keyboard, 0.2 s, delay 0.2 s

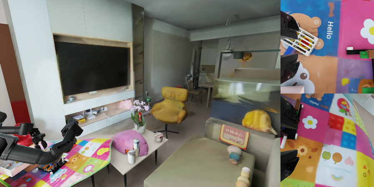R -687 782 1136, -20 86 47, 95 29 -12, 46. L -1079 950 1243, 20 98 4, -30 10 -95, 31. Camera 1021, 0 24 97, 100 0 0

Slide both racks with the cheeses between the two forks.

L> a6 s2 q7 l3 x1
